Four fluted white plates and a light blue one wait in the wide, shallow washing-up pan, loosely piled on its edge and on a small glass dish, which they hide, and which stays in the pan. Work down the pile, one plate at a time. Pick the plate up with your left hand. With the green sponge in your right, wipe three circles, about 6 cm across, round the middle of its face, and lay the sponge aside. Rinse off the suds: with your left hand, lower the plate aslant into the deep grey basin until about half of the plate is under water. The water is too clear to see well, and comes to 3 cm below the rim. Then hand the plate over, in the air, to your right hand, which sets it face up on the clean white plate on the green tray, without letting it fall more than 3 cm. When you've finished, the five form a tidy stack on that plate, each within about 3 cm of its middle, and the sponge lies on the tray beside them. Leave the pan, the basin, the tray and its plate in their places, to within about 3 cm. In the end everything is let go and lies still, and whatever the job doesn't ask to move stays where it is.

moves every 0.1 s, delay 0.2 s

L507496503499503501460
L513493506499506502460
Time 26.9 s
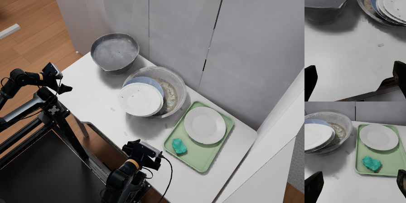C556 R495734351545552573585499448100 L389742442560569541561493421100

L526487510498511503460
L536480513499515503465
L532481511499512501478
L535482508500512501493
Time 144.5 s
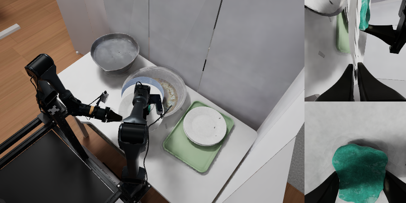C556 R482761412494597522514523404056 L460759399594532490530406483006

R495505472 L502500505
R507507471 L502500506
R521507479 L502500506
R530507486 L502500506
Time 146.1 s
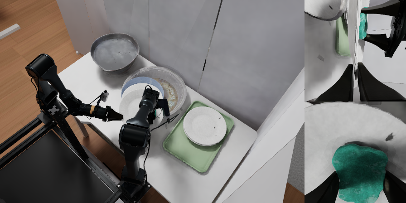C556 R491763408492597521514522403056 L461759400595531493529406484006

R493489520506501499490 L499501497
R492489520505501499490 L499502499
R492490519505500500490 L500501500
R494490517505500500490
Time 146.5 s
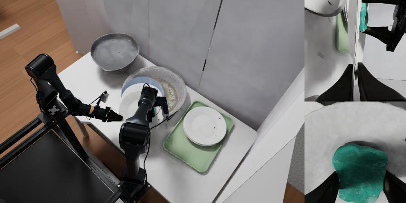C556 R490762411493597522514522403056 L460759399594531490529406483006

R495490515505500500490
R495491514505500500490
R495491513505500500490
R496491513505500500490
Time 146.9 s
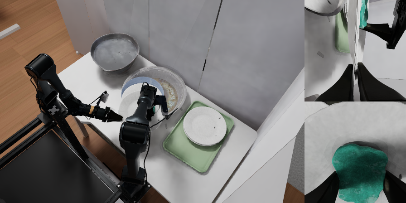C556 R489762412493597521514522403056 L460759399594531490529406483006

R496491513506500500490
R497492511505501500490
R498494508504501500490 L500502501
R499496505 L500502501
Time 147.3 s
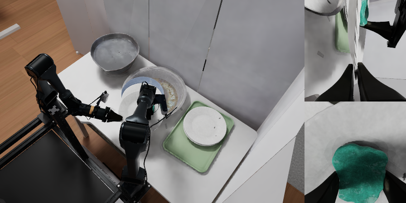C556 R488761413493597523514524404056 L460759399594531489529406483006

R500498502 L500501501
R501498501 L500502502
L500502502
L500502502
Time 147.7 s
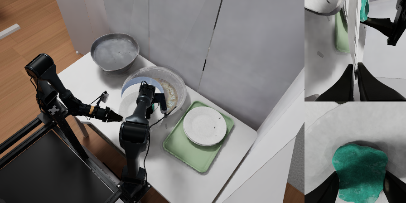C556 R488760415493596525514526404056 L460759398595531489529406482006

L500502502
L500502502
L500502502
L500502501
L500502501
L500502501
hold
L500502501
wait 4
R495491493
R491482487
R491476480 L499502501
R493474475497500500490 L498504501
R507482472495506500490 L497500511499497503496
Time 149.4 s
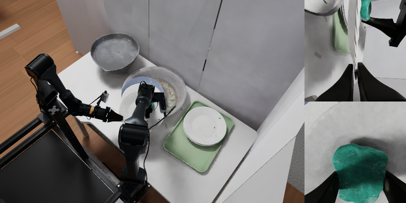C556 R487756415493596528513529405056 L461758398595529489527405483006

R520489470494511501490 L497496521497494504496
R531498471494515501490 L495491533495491505495
R538505472493517501490 L494490542494489507496
R533510474493515501490 L493492541494489507496
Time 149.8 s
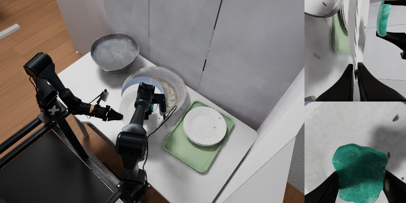C556 R489749407493596527505527404056 L461756400595530491528405485006

R531512476493515501490 L491493541493489507496
R530513476493515501490 L490493542493489507496
R531513476493515501490 L490493543493488508496
R532514475493515502490 L489492543492488508496
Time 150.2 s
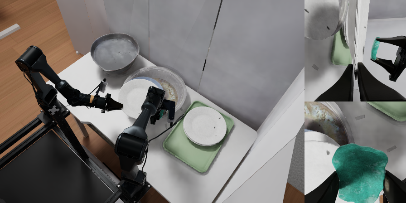C556 R500750401497597524486523404056 L460750413594533499533406496006

R532515475492516502490 L490491542492488507496
R531517475492515502490 L491489541492489506496
R530520476492515502490 L490487540492489505496
R530522475492515503490 L489487540492489505496
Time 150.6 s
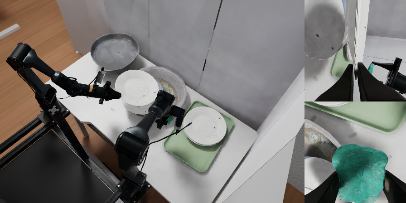C556 R511752395500598522468521407056 L458747427591540509539408508006

R530523475492515503490 L489488539491489505496
R530524475492516502490 L488488539491489505496
R530525476492516502490 L488487539491490505496
R530524477493516502490 L487487537491491505496
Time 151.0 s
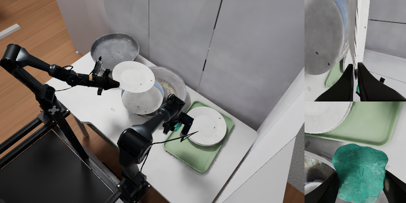C556 R521757389501599516452514414056 L455742441588544518541411520006

R530525476493515502490 L486488537490490504496
R531525476494516502490 L486488536490491504496
R530525477494515502490 L486488535491491504496
R531525477494515502490 L485488535490491503496
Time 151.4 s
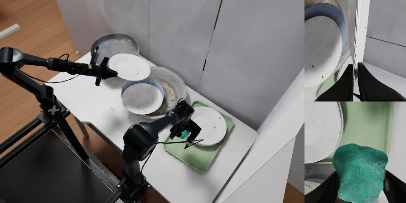C556 R531763382501599511436509424056 L452737455583550524541415533006

R531525477495516502490 L484488535490491503496
R531524477495515502490 L484489534490492503496
R530527477495515502490 L485491533489492503496
R529529477495515501490 L485495533489493503496
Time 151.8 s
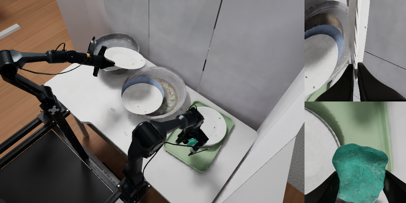C556 R541771375500600507423505437056 L447733468578555530539419545006

R528531477495515501490 L485498533488493503496
R522532481496512501490 L485500534487493503496
R516533485496508501490 L485502535486493503496
R512532488497506501490 L485503533486494502496
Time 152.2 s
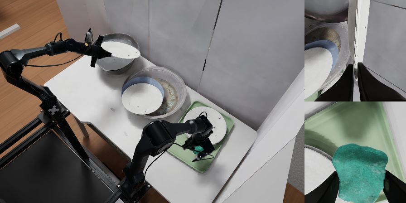C556 R551779369500600503413502452056 L442730481573560533536425555006

R507529491497503501490 L486505529487495502496
R502525493 L489505524488496501496
R499522494 L491505519489497501496
R496520494498499502490 L493504515490497500496
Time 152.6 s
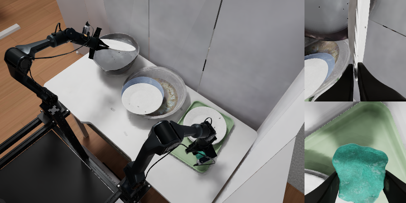C556 R555788367501600502409501458056 L437731495568566532533433566006

R495517494498499502490 L495503509491498499496
R495516493497499502490 L496503506492498499496
R495515494497499503490 L497503504492499499496
R494515494497499503490 L497502503492499499496
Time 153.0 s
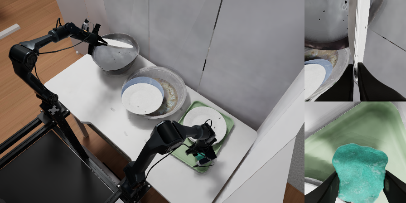C556 R556792367502600502409502458056 L435732501566569531532438571006

R494514494498499503490 L497502503493499499496
R495513494498499502490 L497502502493499499496
R494514494498499502490 L497502502493499499496
R494513494498499502490 L498502501494499499496
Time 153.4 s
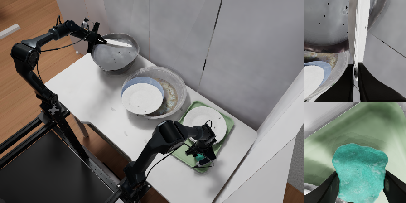C556 R556794367501600502409502458056 L433732504565570530531440574006

R493511494497499503490 L499502498494500499496
R493509494497499503490 L500501496495500499496
R493507494497499503514 L500501495495501499496
R494507494498499502512 L500501495496501499496
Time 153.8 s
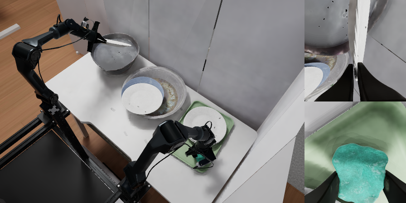C556 R556796367502600502409502458056 L433733506564571529530442576006

R494506494498499502508 L500501495496501499496
R495506495 L501501495497500499496
R497504496 L502500497
R498502498 L501499498
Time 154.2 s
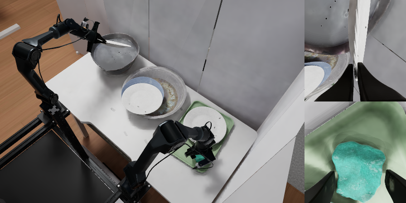C556 R555797366500600501409501458067 L432733505564572527530444577006

R499501498
hold
hold
hold
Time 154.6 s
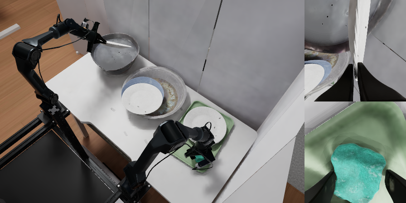C556 R555798365500600501409500458067 L433733505565571527529444578006

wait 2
R500493500 L501511501
R500486500 L501523501
R500479500 L501536502
R500474500 L501544504
R501477501 L501535504
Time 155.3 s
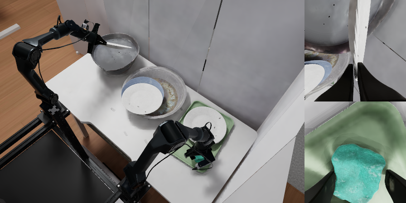C556 R554797365499600500409500458067 L433736505565571526529445578006

R502473502 L501530504
R502468502 L501528503
R500464505502499498473 L500529502501501501496
R498465509504499497473 L500530501
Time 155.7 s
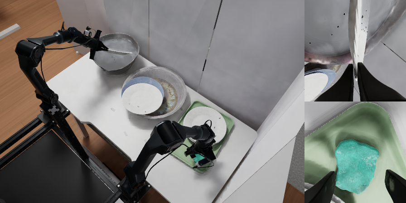C556 R554791365499600500409499458067 L433747505565571526528445578006

R493470516508498495485 L500521501
R489474523511497493500 L499512501
R484480529514495491500 L498506501
R484484532515495490500 L498504500
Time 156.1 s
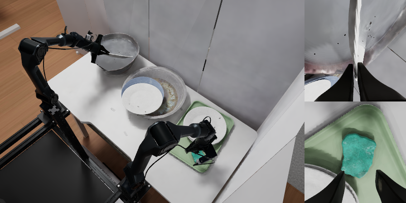C556 R553781366502600504409504458041 L434755505566571526528445578006

R485486533516495489500 L498495499
R485487533516495489500 L498486499
R484487532516496488500 L498471499
R484488532515496488500 L499458499
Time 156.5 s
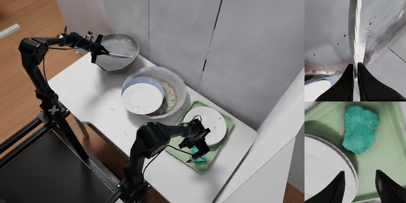C556 R547777376512597520413521455041 L433754506565571527528445579006

R490489524511497491500 L499466497
R491489523511497492500 L497466497
R489488525511497491500 L497464497
R489488522510497492500 L497467497
